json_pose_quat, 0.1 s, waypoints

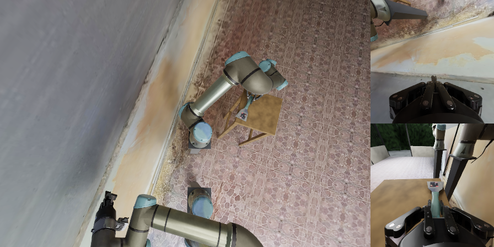R -392 -518 38, 32 73 -61, 92 -38 2, 27. L 455 130 452, 36 -52 -78, 54 79 -28, 0. Camera 100 1 1302, 1 -25 -97, -100 -3 0
{"right": {"position": [-0.392, -0.518, 0.038], "rotation": [0.237, -0.744, -0.501, -0.372], "gripper": 0.027}, "left": {"position": [0.455, 0.130, 0.452], "rotation": [0.253, 0.233, 0.913, -0.220], "gripper": 0.000}}

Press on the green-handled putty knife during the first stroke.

{"right": {"position": [-0.390, -0.516, 0.024], "rotation": [0.238, -0.744, -0.501, -0.373], "gripper": 0.000}}
